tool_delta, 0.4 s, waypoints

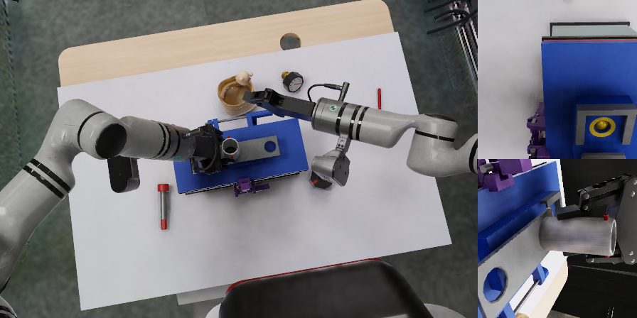R 18 788 258, -85 39 34, -40 -91 5, 0. L -27 832 166, 49 87 9, -18 0 98, 32. Camera 984, 0 98 18, 100 0 0

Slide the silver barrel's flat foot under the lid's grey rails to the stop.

R500500500500500500500 L504500507500500500468
